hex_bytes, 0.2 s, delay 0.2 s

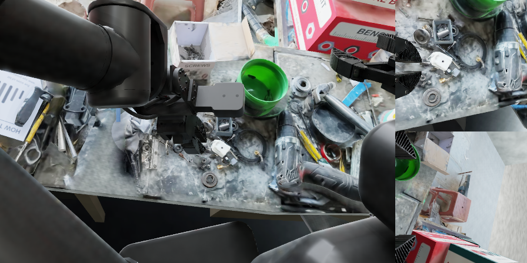R 381 460 392, -30 57 76, 92 -2 38, 105. L 124 650 245, 46 89 -4, -10 0 -99, 13. Camera 702, 17 91 38, 98 -18 0

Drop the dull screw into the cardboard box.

8008008008008008000007F78398307FD7F6812DF3
